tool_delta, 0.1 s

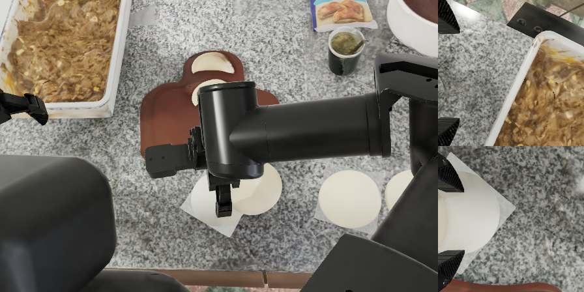R -102 852 294, -15 99 -2, -14 0 99, 78. L -481 719 384, -7 98 16, 92 1 38, 105. Camera 862, -11 90 42, 99 12 0

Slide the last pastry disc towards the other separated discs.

R488498500500500500501 L500500500
